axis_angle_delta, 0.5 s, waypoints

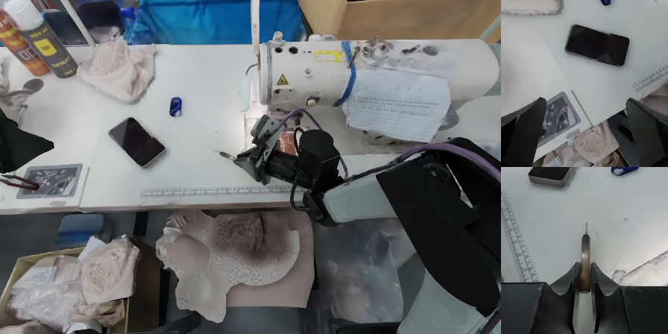R 381 25 44, 47 86 -18, 88 -48 -2, 11. L 356 383 204, 71 -42 -57, -50 -87 2, 87. Camera 99 16 569, 44 -3 -90, -3 -100 1

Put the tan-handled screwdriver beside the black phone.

right position: 6.9 11.9 0.2; rotation: 0.09 -0.29 -0.95 8.0; gripper: 0.0
left position: 0.0 0.0 0.0; gripper: 8.7
